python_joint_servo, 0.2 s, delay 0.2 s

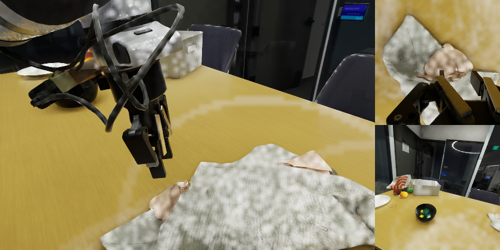R joints -24 -16 16 -158 -11 149 62, 404 -83 95, 8 -16 -98, 88 48 -1, 47. Camera 164 -322 338, 70 54 -47, 60 -80 -3
arm.servo_j([-0.414, -0.285, 0.272, -2.754, -0.194, 2.603, 1.077])
arm.gripper.move(0.047)

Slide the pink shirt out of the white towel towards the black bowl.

arm.servo_j([-0.562, -0.166, 0.380, -2.790, -0.485, 2.796, 1.305])
